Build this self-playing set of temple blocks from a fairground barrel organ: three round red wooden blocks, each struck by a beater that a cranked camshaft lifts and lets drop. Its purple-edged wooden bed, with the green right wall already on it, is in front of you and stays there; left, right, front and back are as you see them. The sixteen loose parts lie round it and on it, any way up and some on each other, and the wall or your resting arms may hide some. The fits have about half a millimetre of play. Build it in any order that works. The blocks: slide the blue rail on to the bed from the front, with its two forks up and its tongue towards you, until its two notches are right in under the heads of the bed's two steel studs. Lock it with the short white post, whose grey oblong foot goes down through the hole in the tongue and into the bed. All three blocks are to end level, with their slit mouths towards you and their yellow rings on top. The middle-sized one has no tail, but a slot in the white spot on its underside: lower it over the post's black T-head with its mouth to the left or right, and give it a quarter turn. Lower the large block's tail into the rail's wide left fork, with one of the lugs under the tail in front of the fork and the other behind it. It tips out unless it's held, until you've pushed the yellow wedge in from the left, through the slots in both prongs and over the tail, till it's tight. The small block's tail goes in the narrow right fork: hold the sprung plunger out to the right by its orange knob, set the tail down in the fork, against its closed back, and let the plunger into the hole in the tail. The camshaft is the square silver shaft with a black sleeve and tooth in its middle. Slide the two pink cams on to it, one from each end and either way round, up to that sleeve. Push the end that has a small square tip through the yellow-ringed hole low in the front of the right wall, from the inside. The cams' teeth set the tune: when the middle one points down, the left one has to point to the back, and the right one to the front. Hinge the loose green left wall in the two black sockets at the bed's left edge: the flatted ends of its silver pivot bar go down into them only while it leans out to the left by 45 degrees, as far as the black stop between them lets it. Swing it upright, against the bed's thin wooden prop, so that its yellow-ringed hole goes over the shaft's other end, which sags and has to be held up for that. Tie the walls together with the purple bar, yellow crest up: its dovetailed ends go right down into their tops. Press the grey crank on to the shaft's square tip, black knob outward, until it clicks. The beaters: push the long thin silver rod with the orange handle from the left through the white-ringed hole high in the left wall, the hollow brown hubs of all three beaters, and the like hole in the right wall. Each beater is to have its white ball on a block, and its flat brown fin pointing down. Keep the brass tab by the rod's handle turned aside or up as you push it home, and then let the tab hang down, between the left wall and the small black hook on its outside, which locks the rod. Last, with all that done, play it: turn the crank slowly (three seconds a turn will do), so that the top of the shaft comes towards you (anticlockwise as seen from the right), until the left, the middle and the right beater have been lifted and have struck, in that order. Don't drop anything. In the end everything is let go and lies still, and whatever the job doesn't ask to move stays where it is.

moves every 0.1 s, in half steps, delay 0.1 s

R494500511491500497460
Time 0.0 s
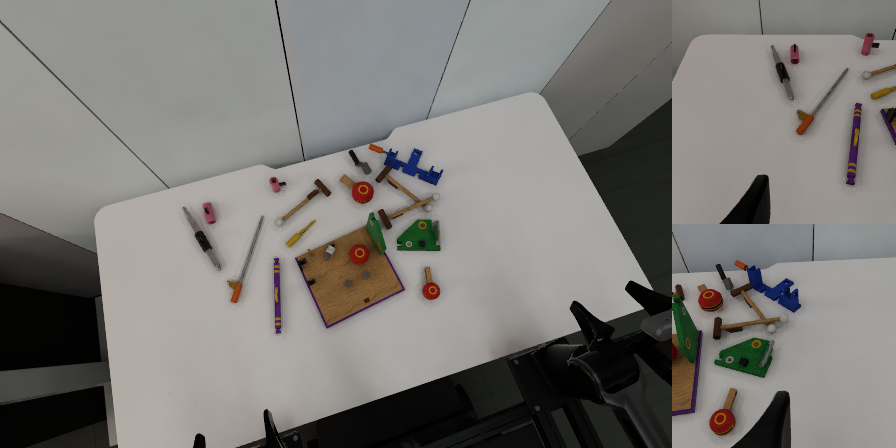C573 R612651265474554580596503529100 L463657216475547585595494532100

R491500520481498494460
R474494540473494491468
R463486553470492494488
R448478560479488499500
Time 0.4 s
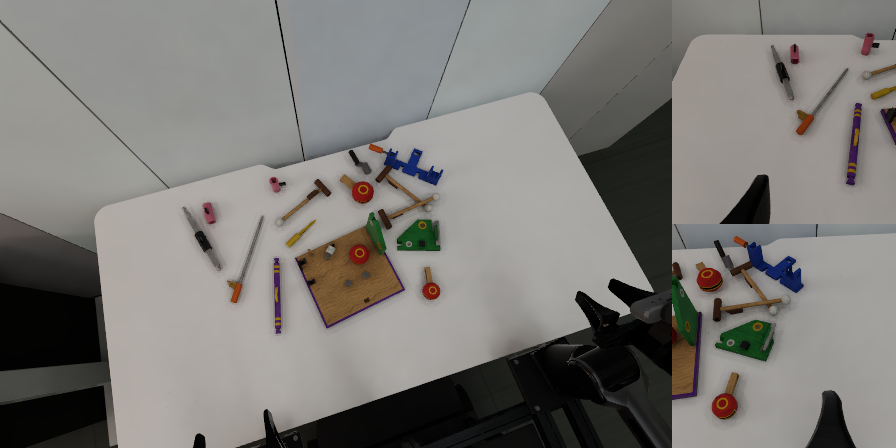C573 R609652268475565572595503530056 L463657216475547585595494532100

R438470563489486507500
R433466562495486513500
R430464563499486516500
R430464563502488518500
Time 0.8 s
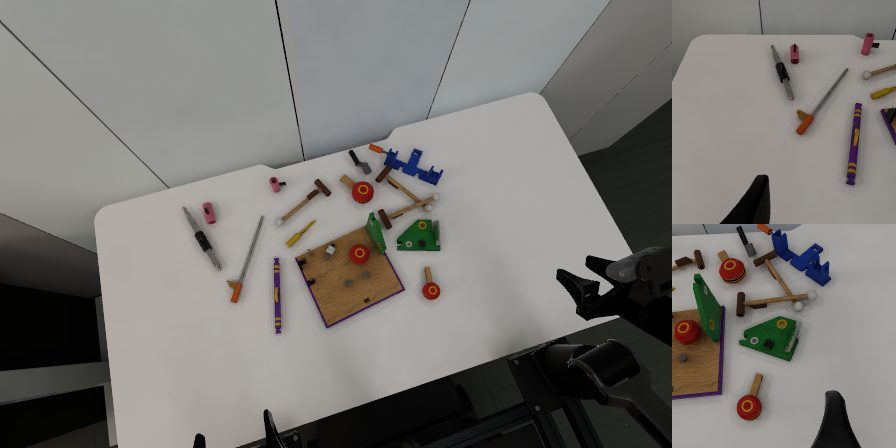C573 R600649277469571563593509536055 L463657216475547585595494532100

R430464563504488518500
R450470548504492514500
R448472548506494515500
R444472553505494516500
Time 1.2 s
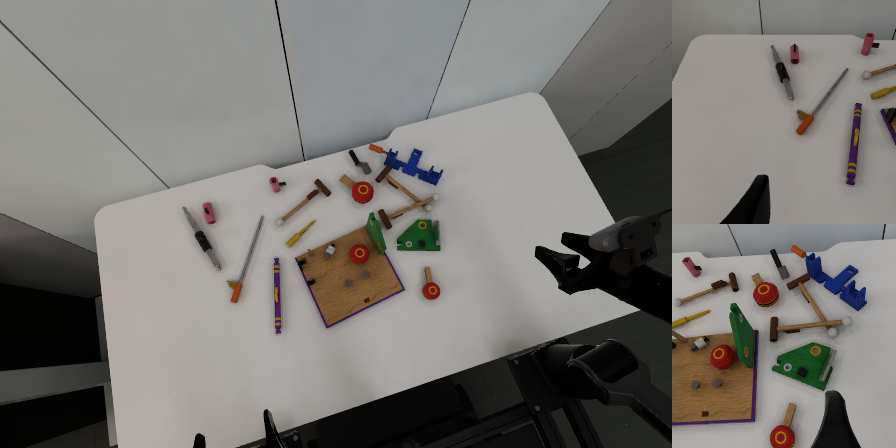C573 R590645286459569560590517541055 L463657216475547585595494532100

R434470562506494519500
R451474551506496515500
R452476553507498515500
R447478558507500517500
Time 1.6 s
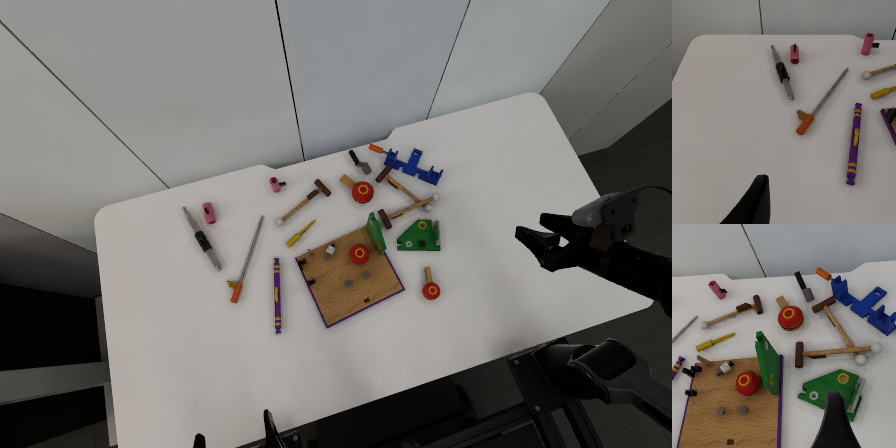C573 R582643293452565560587524543055 L463657216475547585595494532100

R439478568506500519500
R454480554506500515500
R455484557507504515500
R452488562507506515500
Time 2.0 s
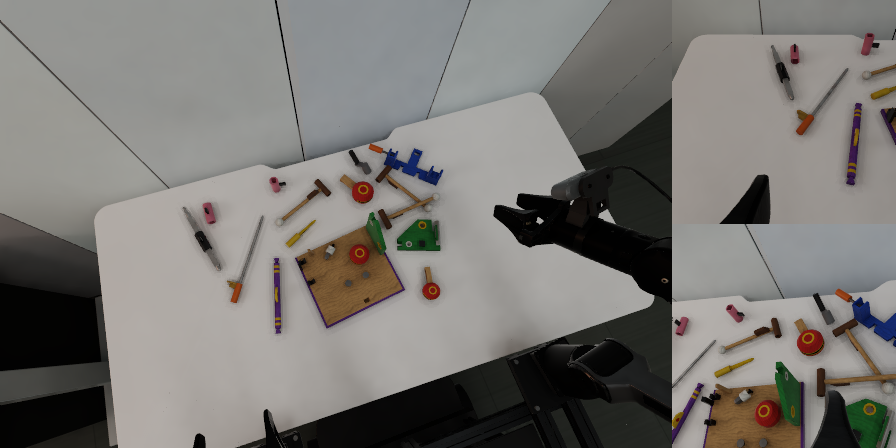C573 R573642302447560560585531543055 L463657216475547585595494532100

R445486574507508517500
R459488558506506513500
R461492559506508513500
R458500566508510513500
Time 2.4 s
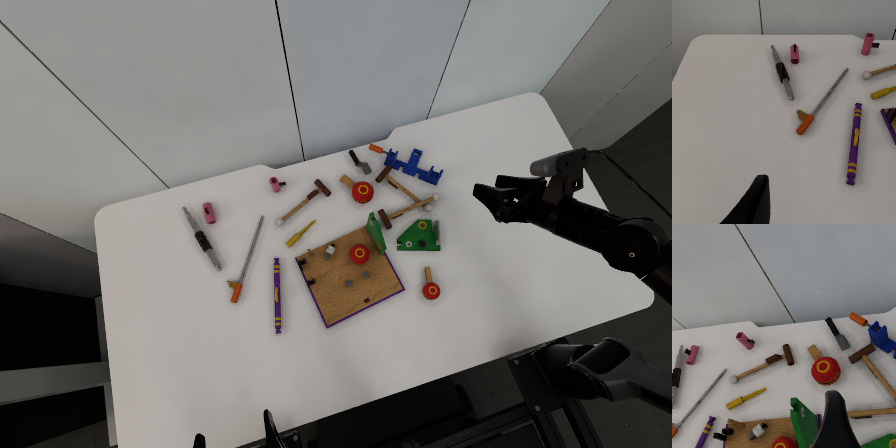C573 R566642311445556562584537541055 L463657216475547585595494532100

R453504577507514515500
R467500561507510511500
R471506560506514508500
R469514566506516508500
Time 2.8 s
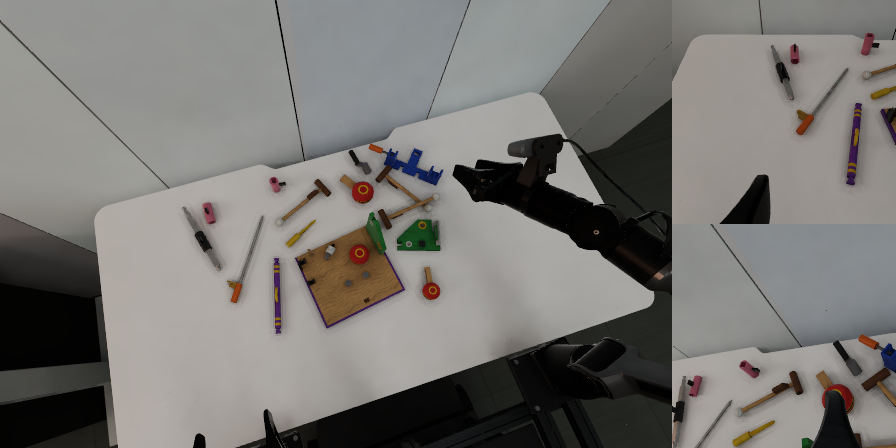C573 R559645321445552566583542536055 L463657216475547585595494532100

R465522577508520509500
R476516557506516506500
R481522557507518504500
R482530559505520504500
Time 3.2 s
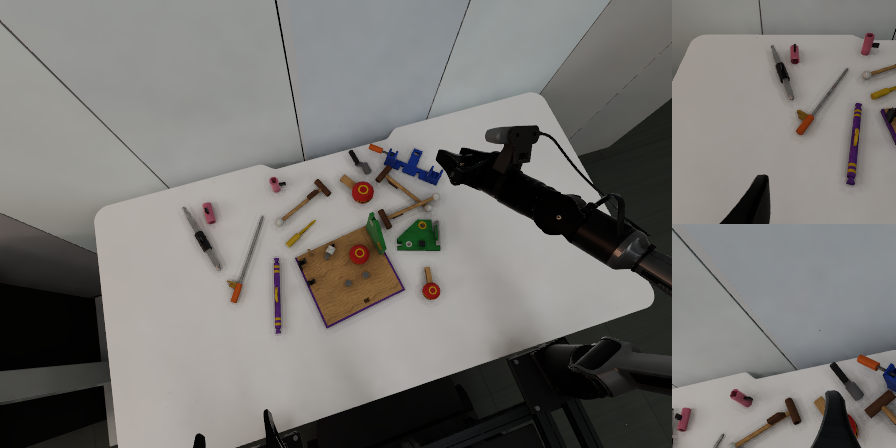C573 R555650330450549571585544529055 L463657216475547585595494532100

R481542569505526504500
R486528552504520501500
R492534548504520499500
R494544549504522495500
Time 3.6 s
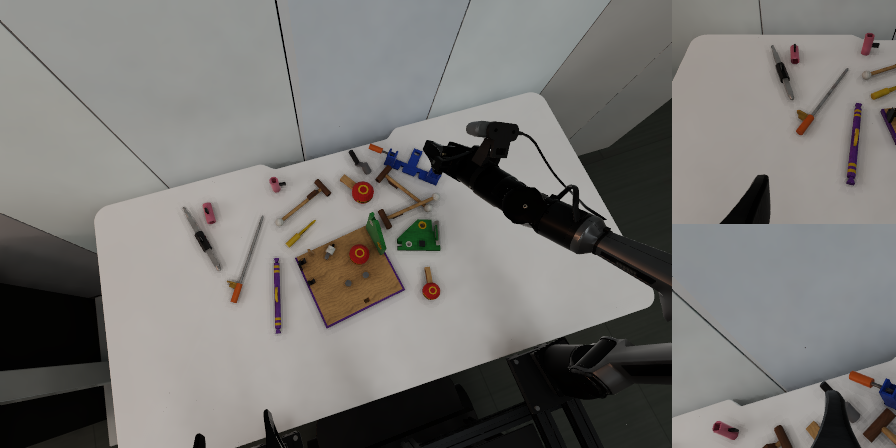C573 R552657338458549576587545519055 L463657216475547585595494532100

R494558555504526495500
R497542541504520495500
R502546537504522493500
R505552535503524491500
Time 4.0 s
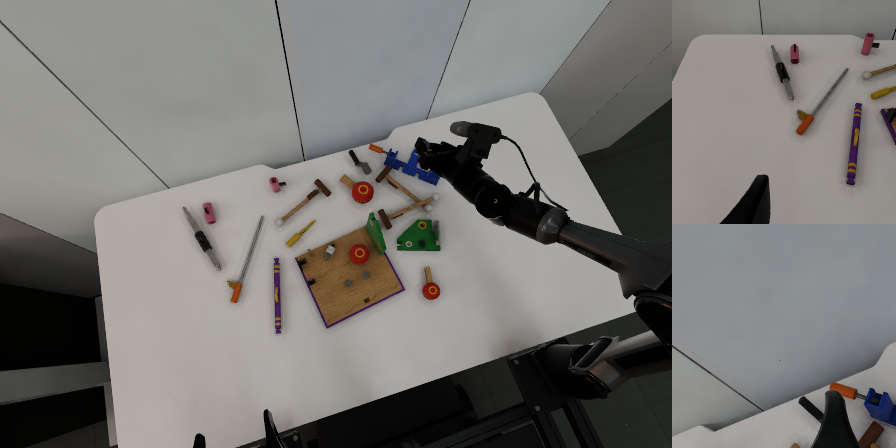C573 R551667345469550581590543508055 L463657216475547585595494532100

R508568539502526488500
R507550528501520490500
R513550523502520488500
R514556520503522484500
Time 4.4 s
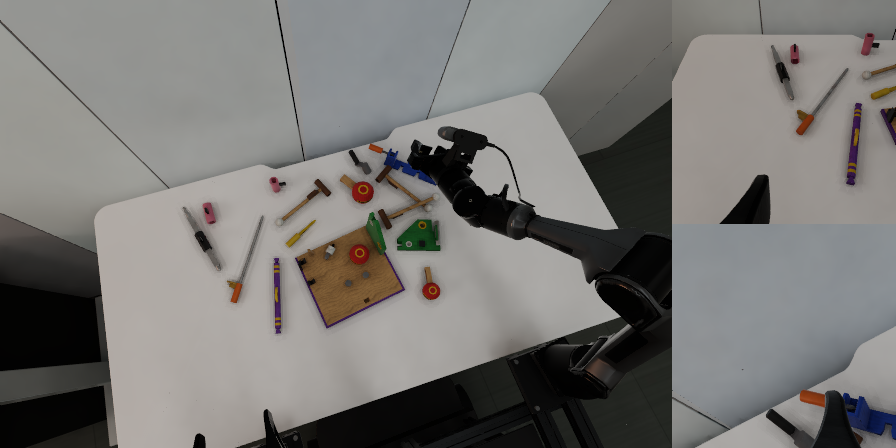C573 R552678349482552583593538497055 L463657216475547585595494532100

R518570521502526482500
R523578514501528479500
R529578508500528477500
R530572504500526477500
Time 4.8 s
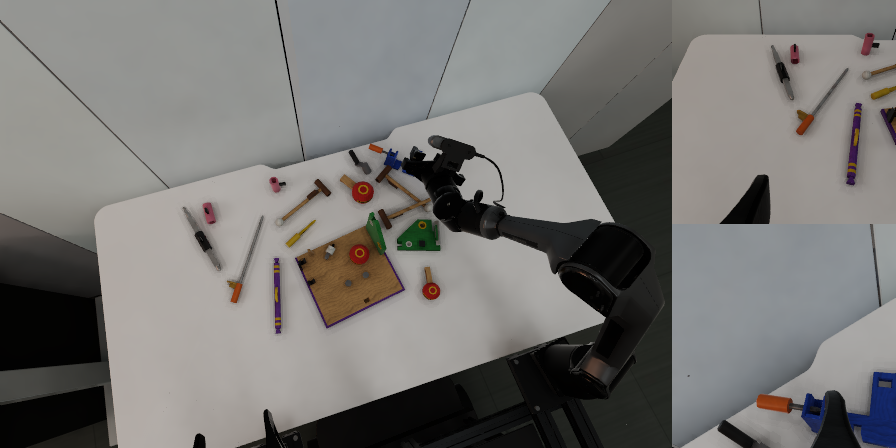C573 R555690351499554584594528484055 L463657216475547585595494532100

R532570498500526477500
R534566495500524477500
R530560493500522477500
R522540497499514483500
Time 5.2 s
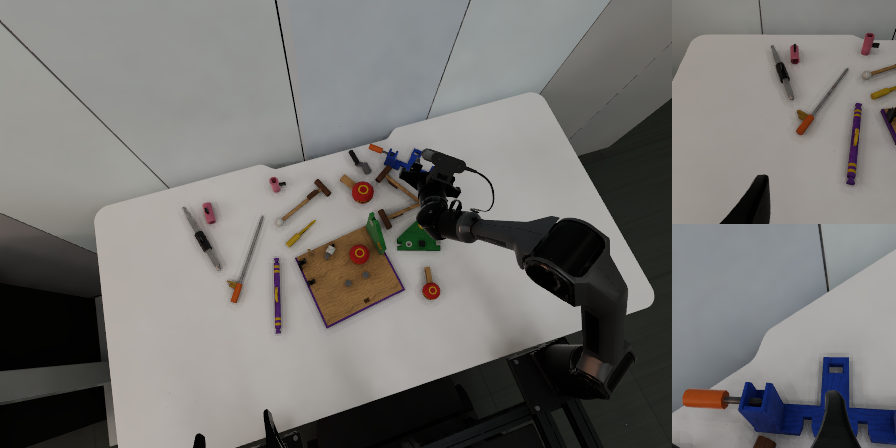C573 R561703350517554582594516470055 L463657216475547585595494532100

R518530496501512485500
R519524494501510485500
R517524493501510485500
R515522493500508487500
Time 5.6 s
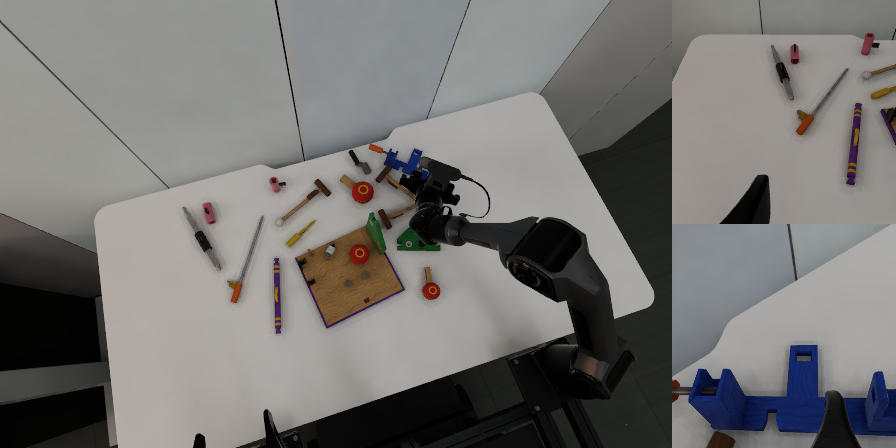C573 R564709348527553580593508464055 L463657216475547585595494532100

R512516496501508490500
R511512498501506490500
R511510499501506492500
R510510497501506492500
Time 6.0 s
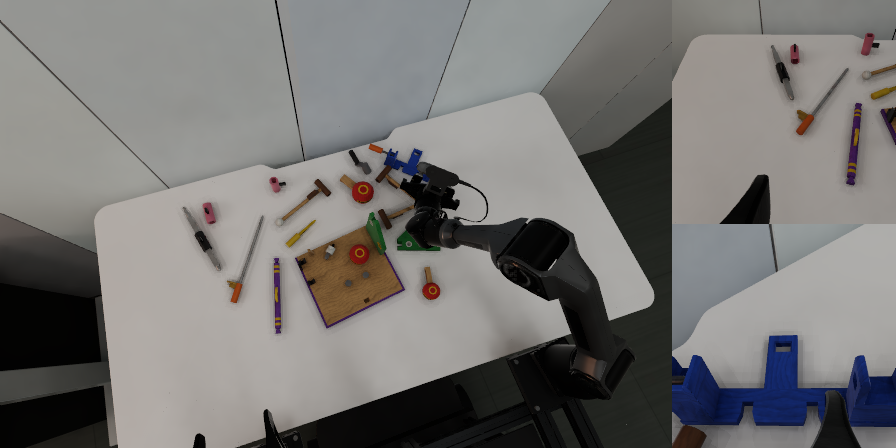C573 R566713347532552579592503460055 L463657216475547585595494532100

R510512497501506492500
R507508498503504492500
R504502501502502494500
R503498503
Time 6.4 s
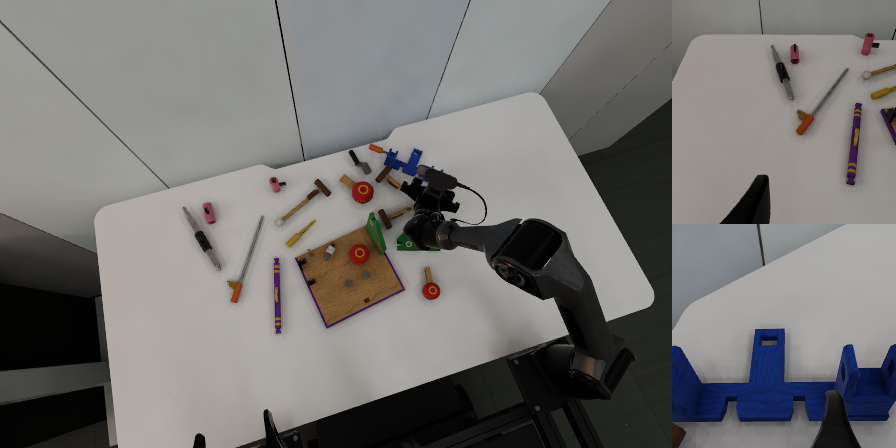C573 R567715346536552578591500458055 L463657216475547585595494532100

R501496504
R501496504
R501496504
hold
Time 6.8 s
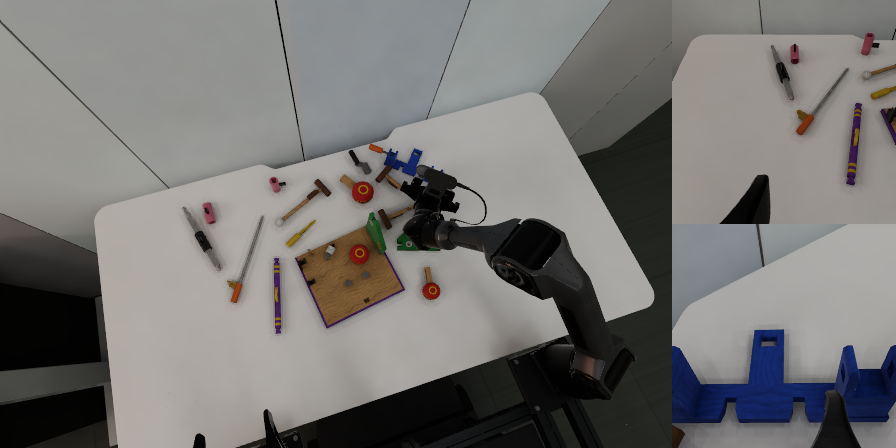C573 R567715346536551578591500458055 L463657216475547585595494532100

hold
hold
hold
R501502504
R501504511
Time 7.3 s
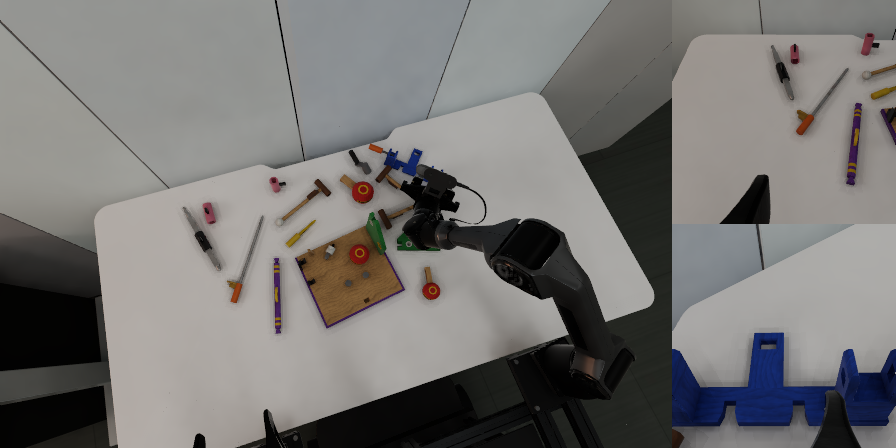C573 R567715346537551578591499458055 L463657216475547585595494532100

R502504511
R504504514
R505506516502498501500
R505506516
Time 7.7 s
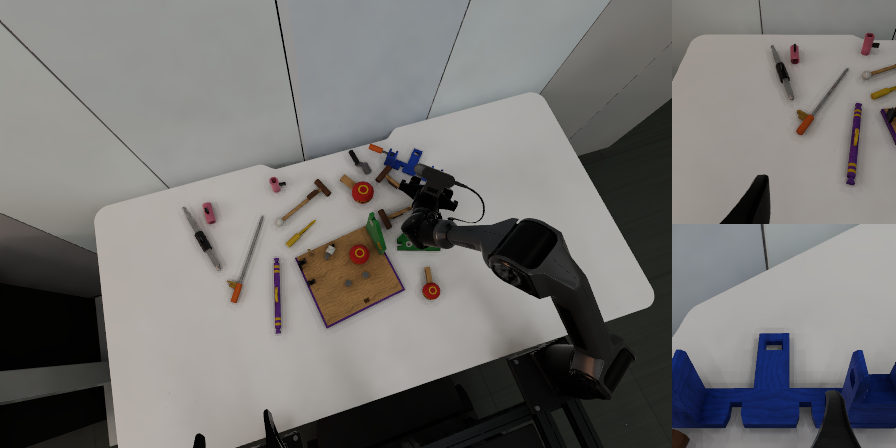C573 R567715347537550578591499458055 L463657216475547585595494532100

R505508516
R504508518
R504508518
R504508518
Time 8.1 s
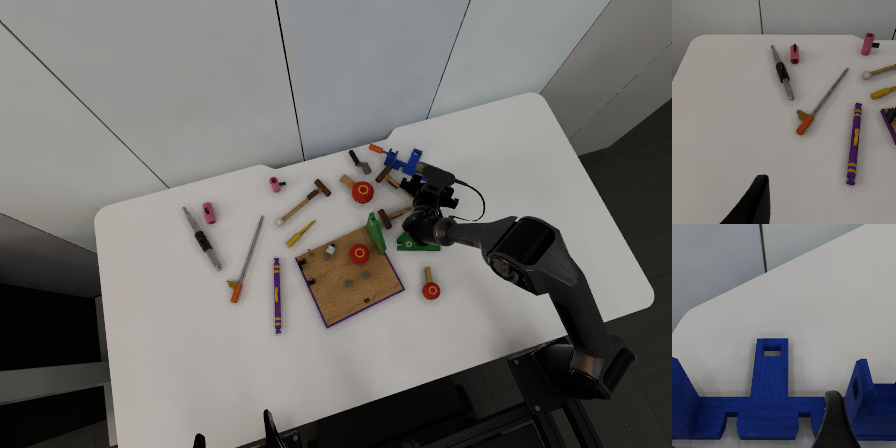C573 R568716349537549579591498458055 L463657216475547585595494532100

R504510518
R504510518
R504510518
R504510518
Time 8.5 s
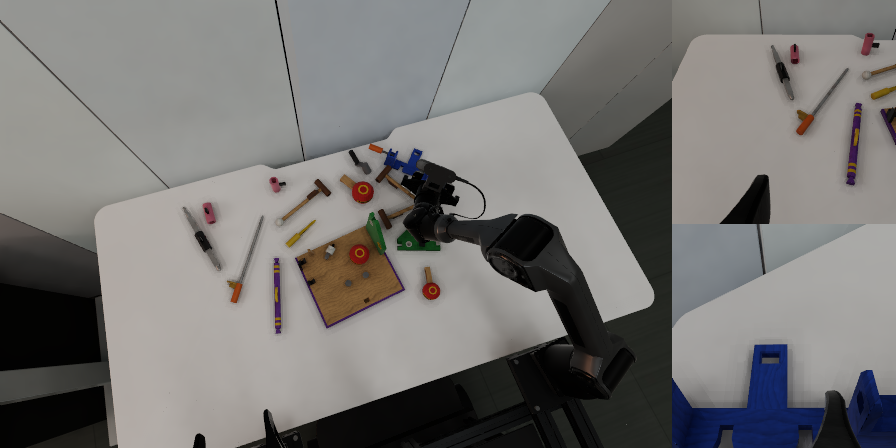C573 R569717352537549579591499458055 L463657216475547585595494532100

R504510518
R502508513
R499504508
R498502506
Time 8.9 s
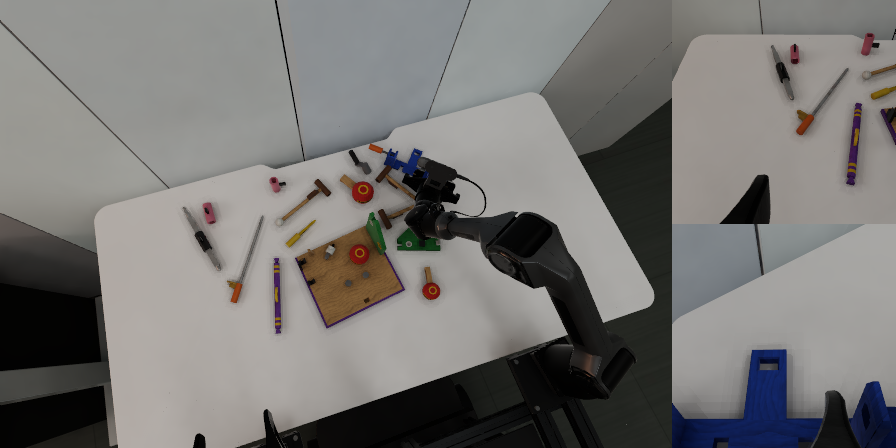C573 R570719353537549579591499458055 L463657216475547585595494532100

R496502505
R496502505
R496502505
R499502504
hold
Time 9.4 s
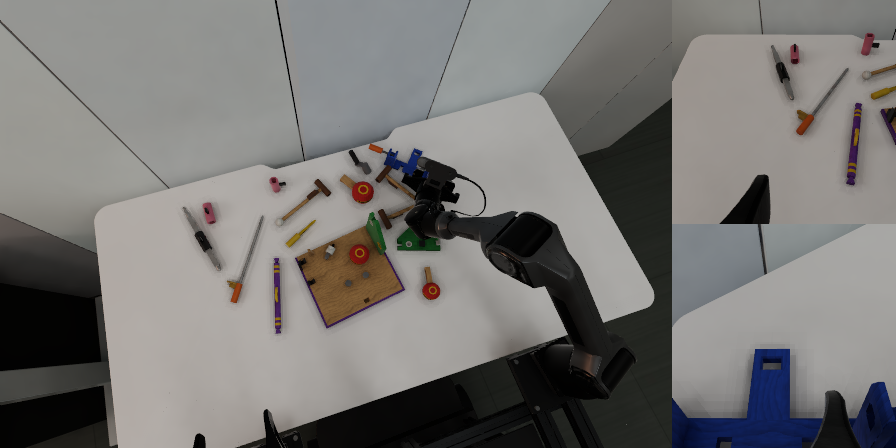C573 R570719354536550579591499459055 L463657216475547585595494532100

hold
R500500500500500500460
R500500500500500500460
R500500500500500500460
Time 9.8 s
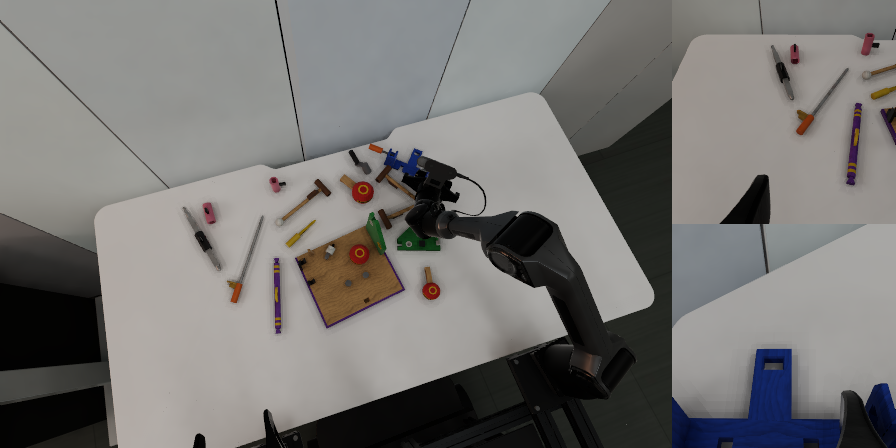C573 R569719354536550579591499459036 L463657216475547585595494532100

R500500500500500500470
R500500500500500500470
R501500498500500500470
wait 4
R500488500 L497504508491500497460
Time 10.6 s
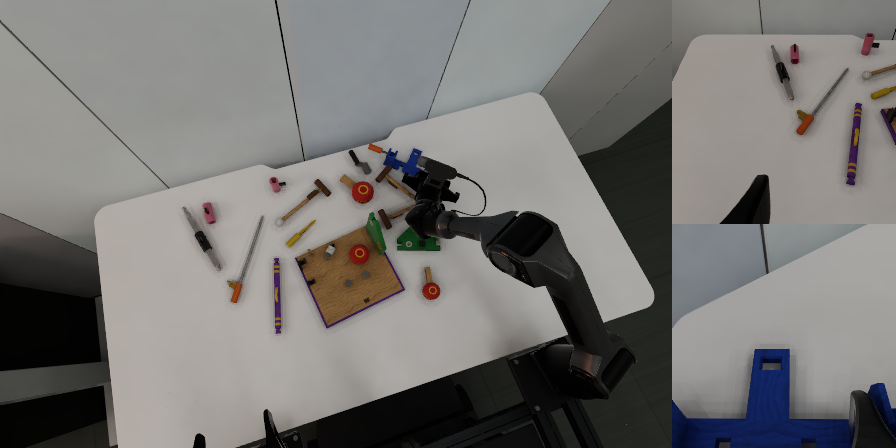C573 R569719354536550579591499459032 L463657216475547585595494532100

R500474500 L495508515479500493460
R489456501500494500490 L491512527467502491460
R480440504499490502490 L489514532463504490467
R455436508501482504490 L491514533465512497480
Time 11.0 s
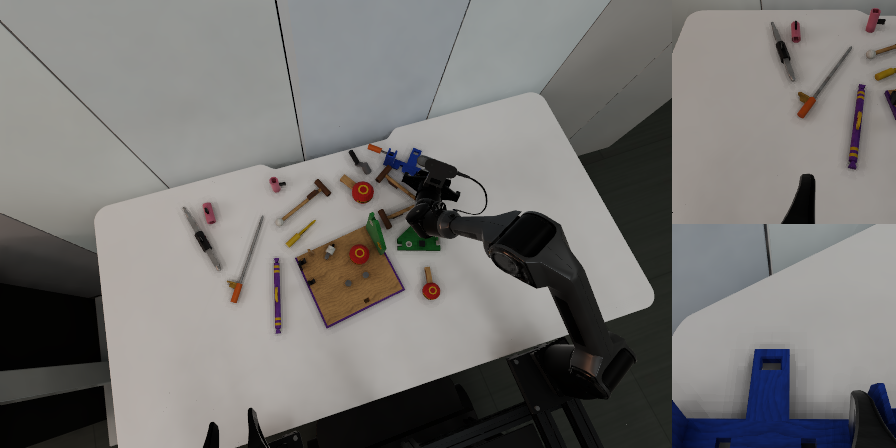C573 R569716354534550579592499461032 L462659218477558578595495532048

R435440512501474504490 L492512529468518506493
R436454508499474504490 L492506523478516509500
R423452508501468504490 L493504521483518513500
R415444507503464503490 L495502521486522516500
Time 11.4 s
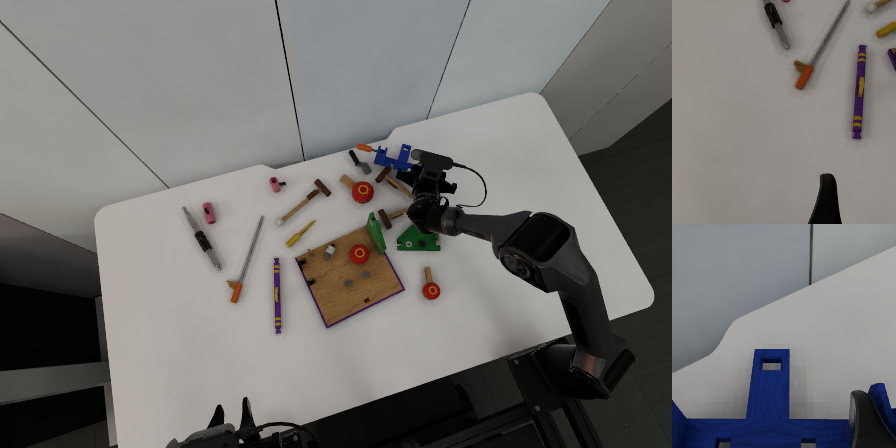C573 R562711355524553581596499472032 L461662222482571568597501525035

R417444508505466504490 L495502520488524517500
R414438505505466504490 L497500520489526520500
R413436502505464504490 L501500522489528520500
R420438500506466502490 L503498522492526516500
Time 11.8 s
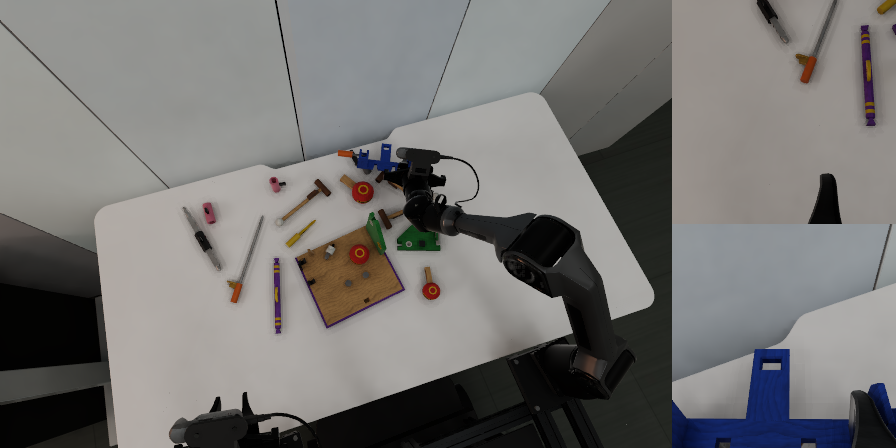C573 R550706356508554584600500490032 L460663224482575564598513511035

R417434497508464503490 L504498520492526518500
R416430493508464503490 L502500520492528523500
R422434493508466503490 L500498519493524521500
R420430487510466501490 L500498519493526521500
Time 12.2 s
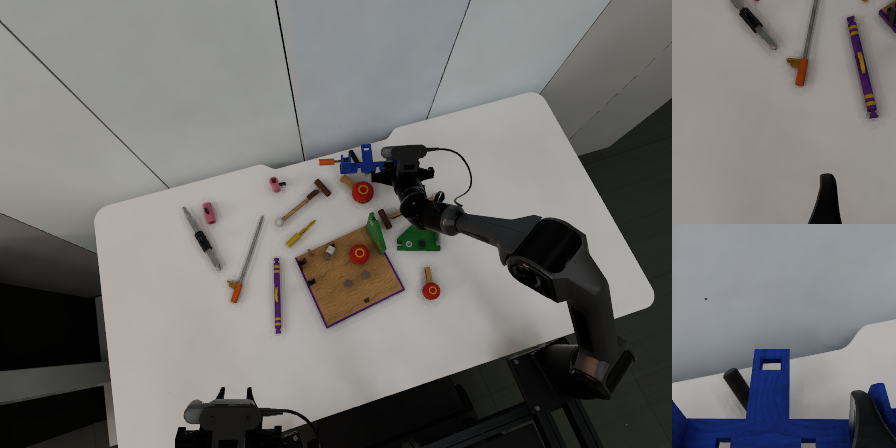C573 R538700355492553584600500509032 L461664226485577562597523496035

R419428483511464499490 L502498520492528523500
R427430484510466501490 L502498520495526521500
R425426479511464499490 L504498520495526521500
R424424476511464499490 L504498520494528523500
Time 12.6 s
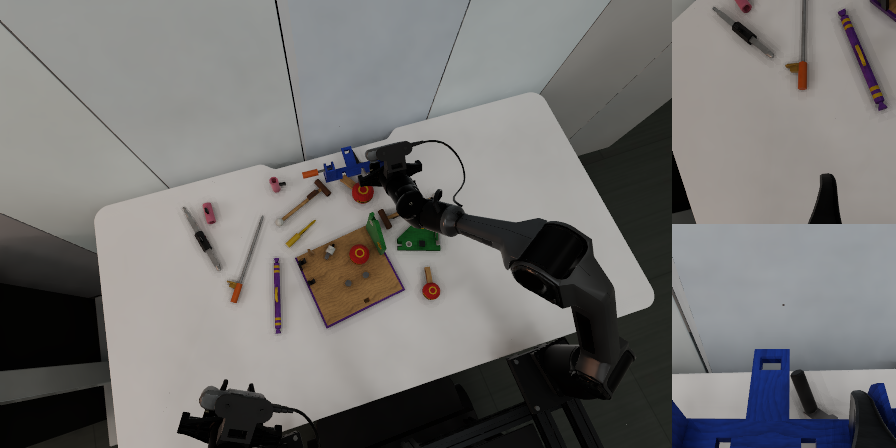C573 R527694353477551583596498528032 L461664228485578561592533481035

R432430477511468499490 L504498518495526520500
R430428470511466499490 L504496520495528521500
R429424465513464498490 L507496522497530522500
R438430471511468499490 L506496519497526520500
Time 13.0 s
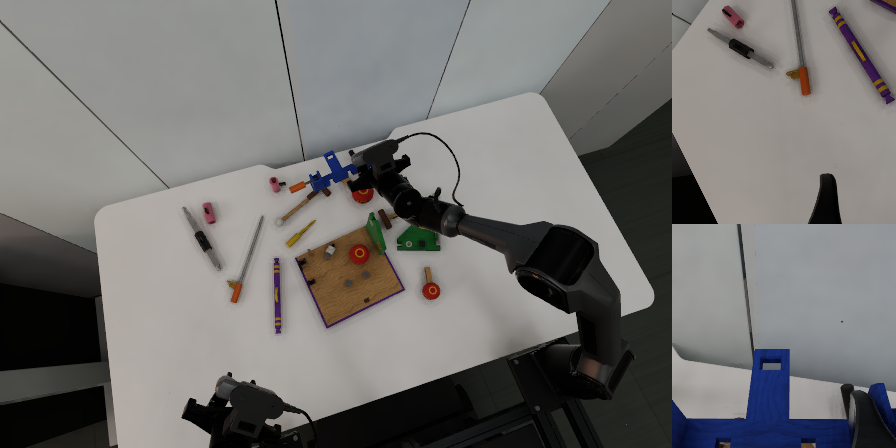C573 R517688349463550578589495545032 L462665231485579560584542466035

R438428466513466498490 L508496520497528522500
R436426459513464498490 L510498520496530524500
R446432465513470500490 L509496518497526520500
R443428457513466498490 L508496520497528520500
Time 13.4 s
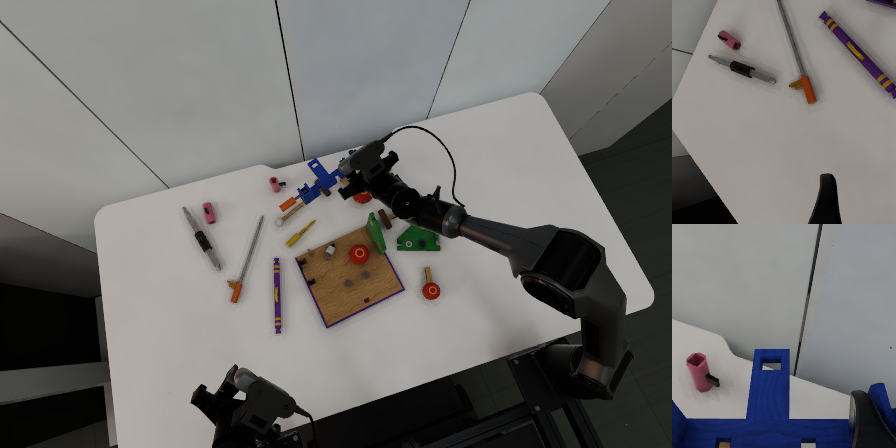C573 R508682343450548572579490561032 L463665233485578560572550452035

R442426453516464497490 L510496520497530522500
R452434460513470498490 L511496518498526518500
R450432454516468497490 L512496521499528521500
R448428447516464497490 L514496522498532525500
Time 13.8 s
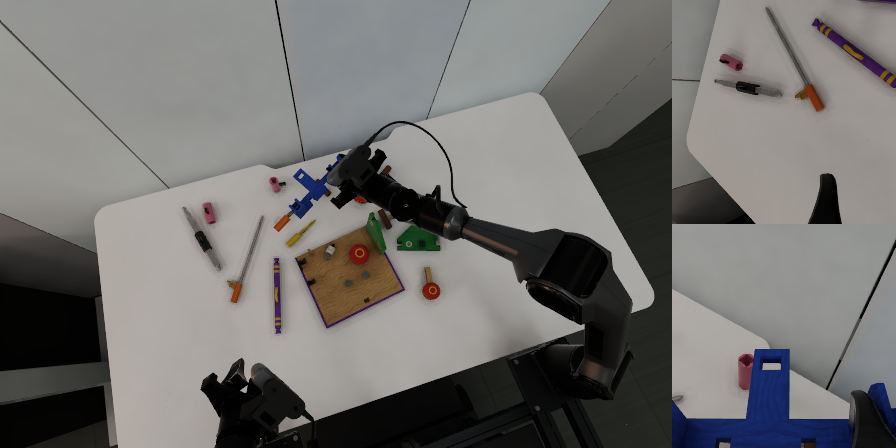C573 R501676337440547565566483573032 L464665235486578561558556441035

R458436456513470498490 L511496518497526520500
R456434449516468497490 L513496519499528521500
R456432443518464496490 L516496520498532525500
R454428431521458494490 L521494524499538529500
